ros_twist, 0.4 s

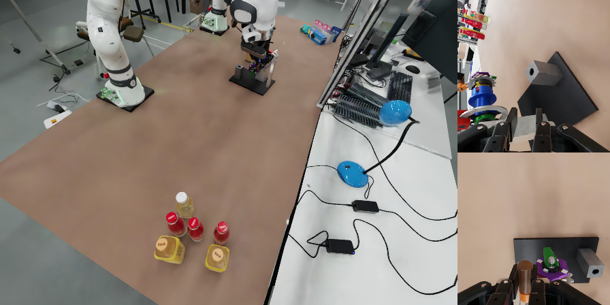R 594 -158 218, -1 29 -96, -99 10 4, 19. L 417 103 166, 37 -73 -57, -46 39 -80, 27. Camera 834 -1081 767, -20 53 -83, 89 44 6

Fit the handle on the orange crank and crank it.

right_twist: {linear: {x: 0.001, y: 0.001, z: -0.094}, angular: {x: 0.01, y: 0.02, z: 0.00}}
right_gripper: {position: 0.000}
left_twist: {linear: {x: 0.000, y: 0.000, z: 0.000}, angular: {x: 0.00, y: 0.00, z: 0.00}}
left_gripper: {position: 0.026}
